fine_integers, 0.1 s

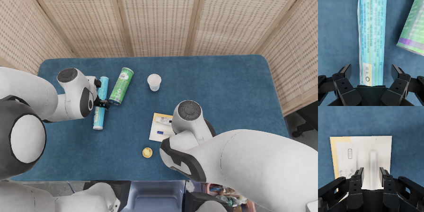R 342 -61 69, 1 0 -100, -100 3 -1, 30. L 417 362 41, -1 0 -100, 14 -99 0, 74. Camera 158 1 878, 35 6 -93, 15 -99 -1
34151,-6087,6923,-21852,22517,-89,3004,41654,36170,4131,-31316,-2209,94,7392

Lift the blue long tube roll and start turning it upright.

34400,-6121,9099,-21877,22529,-32,3034,41772,36192,3520,-31327,-2204,76,7375
